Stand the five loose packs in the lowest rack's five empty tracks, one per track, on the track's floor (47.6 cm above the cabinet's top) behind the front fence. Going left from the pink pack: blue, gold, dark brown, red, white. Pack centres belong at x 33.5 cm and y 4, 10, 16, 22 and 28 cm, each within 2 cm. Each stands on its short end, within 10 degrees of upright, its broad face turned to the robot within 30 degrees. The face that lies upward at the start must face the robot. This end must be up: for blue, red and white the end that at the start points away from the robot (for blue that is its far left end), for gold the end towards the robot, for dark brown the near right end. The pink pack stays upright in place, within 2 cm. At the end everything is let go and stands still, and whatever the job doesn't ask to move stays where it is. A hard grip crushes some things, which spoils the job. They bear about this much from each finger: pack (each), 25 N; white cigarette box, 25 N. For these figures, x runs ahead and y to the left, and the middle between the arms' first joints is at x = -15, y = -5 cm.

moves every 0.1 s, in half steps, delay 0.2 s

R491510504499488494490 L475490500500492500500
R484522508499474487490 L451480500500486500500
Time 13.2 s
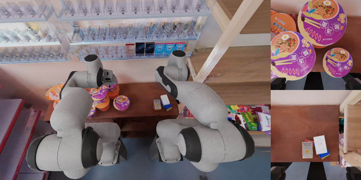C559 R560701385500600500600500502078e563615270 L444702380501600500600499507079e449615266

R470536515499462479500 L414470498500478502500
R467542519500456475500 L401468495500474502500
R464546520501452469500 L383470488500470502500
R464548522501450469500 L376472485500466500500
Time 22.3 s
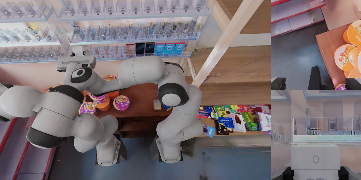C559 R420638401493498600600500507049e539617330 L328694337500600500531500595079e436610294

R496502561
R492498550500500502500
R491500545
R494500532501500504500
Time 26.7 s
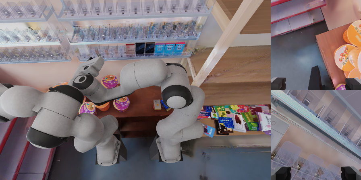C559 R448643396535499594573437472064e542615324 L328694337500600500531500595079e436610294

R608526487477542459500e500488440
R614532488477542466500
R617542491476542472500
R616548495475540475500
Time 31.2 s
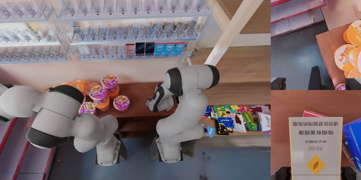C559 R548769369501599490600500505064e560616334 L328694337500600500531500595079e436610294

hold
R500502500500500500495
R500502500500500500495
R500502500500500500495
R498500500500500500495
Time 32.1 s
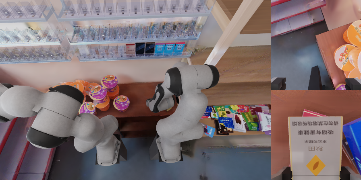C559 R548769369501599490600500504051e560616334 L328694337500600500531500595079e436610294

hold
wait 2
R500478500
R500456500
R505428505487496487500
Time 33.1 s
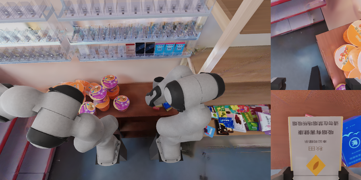C559 R548754370514597479599488510049e556610316 L328694337500600500531500595079e436610294

R500410527463480450500
R494410523469474449500
R490408522471472452500
R485402519482464455500
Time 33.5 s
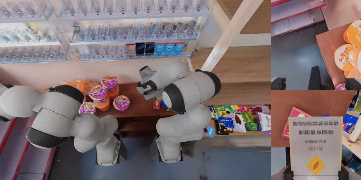C559 R549736375551576460586459531049e554611316 L328694337500600500531500595079e436610294

R481400518488458456500
R477406509499450463500
R474410504504448466500
R473418500508444469500
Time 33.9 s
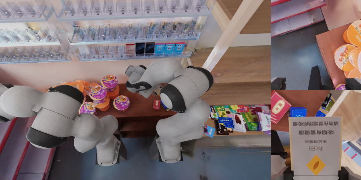C559 R546716380582550473555440558049e551611317 L328694337500600500531500595079e436610294

R472422495508444469500
R466428496510446467500
R464426497510448465500
R455426499505448462500
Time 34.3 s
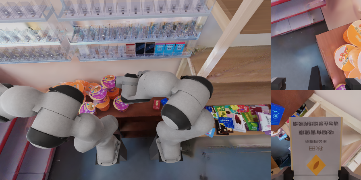C559 R539698380595528513513427568049e548610302 L328694337500600500531500595079e436610294

R452424501503450462500e518504441
R441416506497454462500e523504448
R432414510489458460500
R424410519481464467500
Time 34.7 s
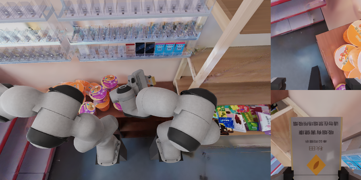C559 R528682380587502550467428561049e550611288 L328694337500600500531500595079e436610294

R419412522476466472500
R413414526471466476500
R412418530468466478500
R412424530475464477500
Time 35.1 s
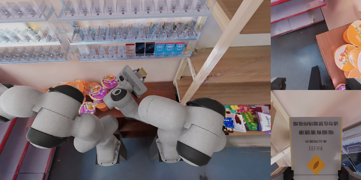C559 R510664384568492573435448555049e555612279 L328694337500600500531500595079e436610294

R410422532479460476500
R408428531486458472500
R408428533492458471500
R413444537499460471500
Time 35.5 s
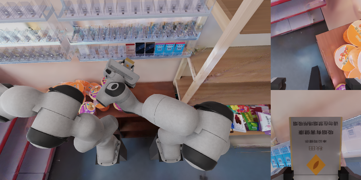C559 R487646391539497592411473537049e559613277 L328694337500600500531500595079e436610294

R416456539501462471500
R433470537504470476500
R444476534505476479500
R463488524506484485500
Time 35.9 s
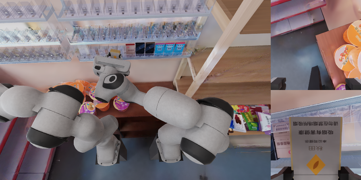C559 R471637397514491599401490513049e559612281 L328694337500600500531500595079e436610294

R475492517504490491500
R490496508
R497498503
hold
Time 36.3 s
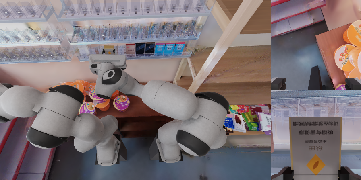C559 R464634402503488599400499503049e557611285 L328694337500600500531500595079e436610294

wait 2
R501500523
R499502547501500496500
R497502565
R495500563
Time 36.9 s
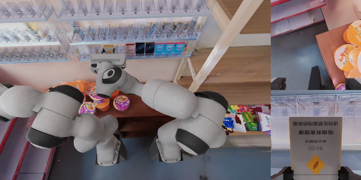C559 R464634404503487599400500503049e556610287 L328694337500600500531500595079e436610294

R498496551
R501498546
R498500534501500494500
R493500521500500490500
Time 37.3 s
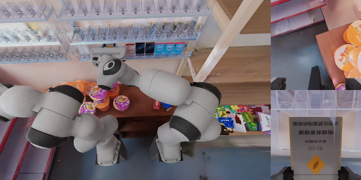C559 R464635416502487599400501503049e553610296 L328694337500600500531500595079e436610294

R493502504
R496502499
R496504499
R496506501
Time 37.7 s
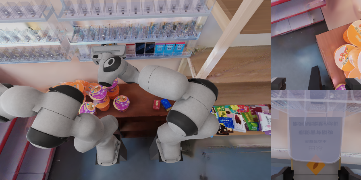C559 R463635420502487599400506502049e552610299 L328694337500600500531500595079e436610294

R496506501
R494504499
R498506500501500504500
R502510499501500506500
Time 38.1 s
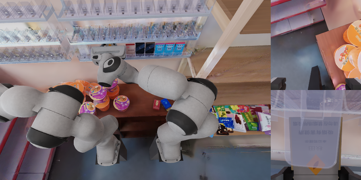C559 R463636420502487599400506503049e551610300 L328694337500600500531500595079e436610294

R504518499500500508500
R506522499500500508500
R502518499
R500512498
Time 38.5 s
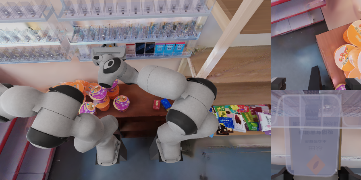C559 R464639420502487599400501503049e551610300 L328694337500600500531500595079e436610294

R499506498
R500504500
hold
hold
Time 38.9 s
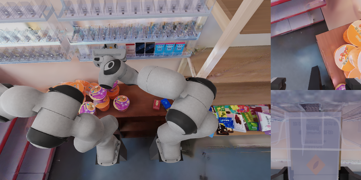C559 R464641420503487599400500503049e551610301 L328694337500600500531500595079e436610294

hold
hold
R500502500500500500518
R500502500500500500518
R500500500500500500510
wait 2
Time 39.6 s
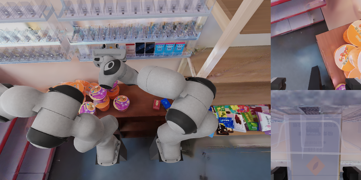C559 R464641420503487599400500503069e551610301 L328694337500600500531500595079e436610294

hold
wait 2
R501498478
R501496455
R510502426500500510500
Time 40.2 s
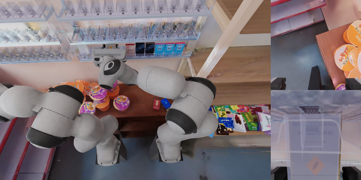C559 R464641420503487599400500503067e551610300 L328694337500600500531500595079e436610294

R518508418501500521500
R530524435500500541500
R537536456500498562500
R541542473496498567500
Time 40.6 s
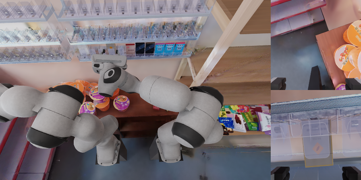C559 R466642406503487599401487502067e555610290 L328694337500600500531500595079e436610294

R543542475497498565500
R543540477494500567500
R542544479492500566500
R541546483490502566500
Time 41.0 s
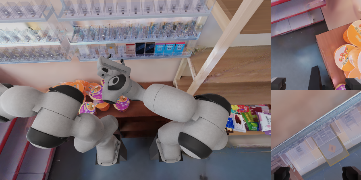C559 R474650400508492599419441501067e559611283 L328694337500600500531500595079e436610294

R541544485488504565500
R540546487485506564500
R540544489481506563500
R541546491479510561500
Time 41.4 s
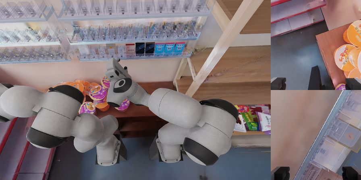C559 R482659397511504599458410508067e563612279 L328694337500600500531500595079e436610294

R541548493477512560500
R538550497473516559500
R537548499471516559500
R537548501470520557500
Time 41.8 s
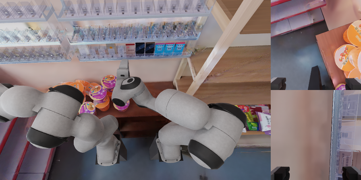C559 R490669395513525596504403525067e567613276 L328694337500600500531500595079e436610294

R537550501468520554500
R536552505468524554500
R534550506468524554500
R533554510467526552500
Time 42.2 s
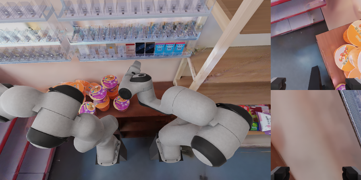C559 R498680396511551585548422540067e571613277 L328694337500600500531500595079e436610294

R530556511467528552500
R531558516467530550500
R529558515467530550500
R530560520468532548500
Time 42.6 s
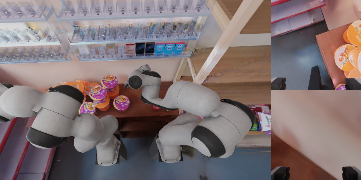C559 R506691398504572569581458540067e573612282 L328694337500600500531500595079e436610294

R528562519470534548500
R528566519471536544500
R531566518469538544500
R535566519470542540500
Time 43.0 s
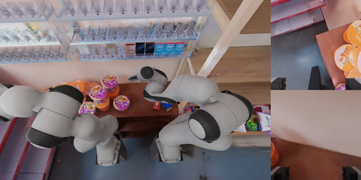C559 R513704402491585552598497521067e573610292 L328694337500600500531500595079e436610294

R535566517470542538500
R540570514472546532500
R541572510470548530500
R546570507474552523500
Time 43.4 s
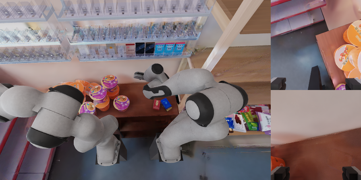C559 R521718405481591537595527485067e573610304 L328694337500600500531500595079e436610294

R546568505474554521500
R548564499476556515500
R546562497477556511500
R547554493480560507500
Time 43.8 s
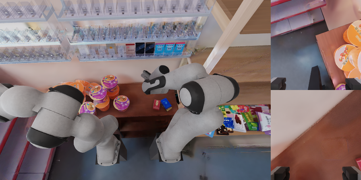C559 R531733406478594526575534443067e569610315 L328694337500600500531500595079e436610294

R547550491480562505500
R545542486480562505500
R543538484481562504500
R540528481483564502500
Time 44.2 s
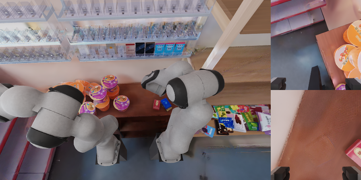C559 R541745403482596520538525411067e558611321 L328694337500600500531500595078e436610294

R538524478484564500500
R535518475484564500500
R535514474484564500500
R531508473486566499500
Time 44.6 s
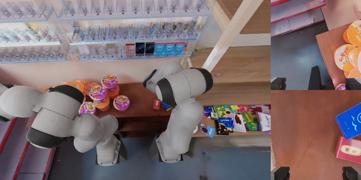C559 R550751398488598514490513401067e549613323 L328694337500600500531500595078e436610294

R531506473486566497500
R529506472487564495500
R529504472487566495500
R525506473489562495500e410522482
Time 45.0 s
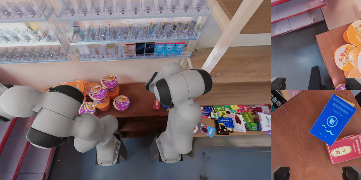C559 R557753393494600507444503417067e546613321 L328694337500600500531500595078e436610294

R522508477491556496500e403530485
R514514485495538495500
R506518491497524497500
R504512499500512500500e479512511
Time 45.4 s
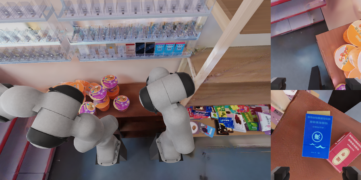C559 R562754387499600501414500449067e531617319 L328694337500600500531500595078e436610294

R505502503e481510504
R497500503
hold
hold
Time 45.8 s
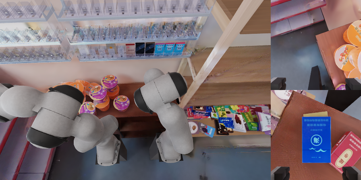C559 R563756386500600500410500455067e526619320 L328694337500600500531500595078e436610294

hold
hold
hold
R502514499
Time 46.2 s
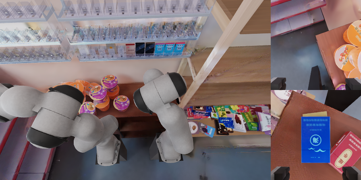C559 R562756386500600500410500456067e526620321 L328694337500600500531500595078e436610294

R503530497
R504542499e471530544
R501542502e459538542
R500542502
R498538501
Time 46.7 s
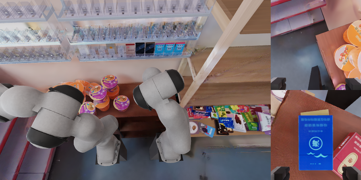C559 R563762385500600500410500456067e524622326 L328694337500600500531500595078e436610294

R501524504
R503514503
R498506501
hold
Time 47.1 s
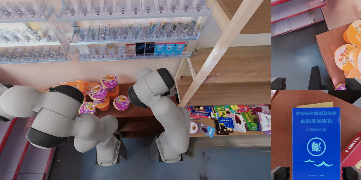C559 R563768386500600500410500456067e519628332 L328694337500600500531500595078e436610294

hold
hold
hold
hold
hold
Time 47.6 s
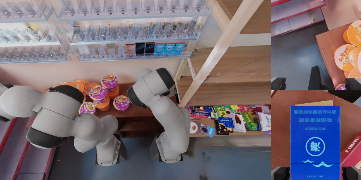C559 R563769386500600500410500455067e518629332 L328694337500600500531500595078e436610294

hold
R500500500500500500495
R500500500500500500495
R500500500500500500495
R500500500500500500495
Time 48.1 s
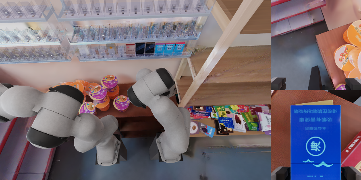C559 R563769386500600500410500456062e518629332 L328694337500600500531500595078e436610294

R500500500500500500495
R500500500500500500495
R500500500500500500495
R500500500500500500495
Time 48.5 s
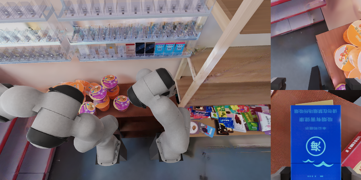C559 R563769386500600500410500456055e518629332 L328694337500600500531500595078e436610294

R500476500500500500495
R500452500500498502495
R482442508503474505495
R468452515506450508508
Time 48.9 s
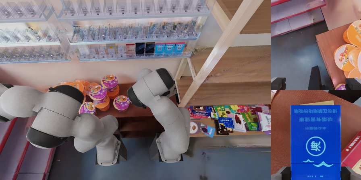C559 R563766386501600500411501455053e519627330 L328694337500600500531500595078e436610294

R461468526509438506500
R459476525511434507500
R459480525513434505500
R459480525513434505500
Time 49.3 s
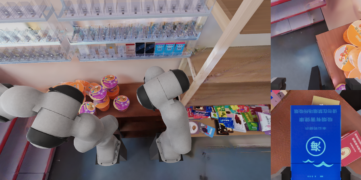C559 R556758391495600504434500425053e531619323 L328694337500600500531500595078e436610294

R459480523514434503500
R459478527516434504500
R457474523518434502500
R458472521518434500500
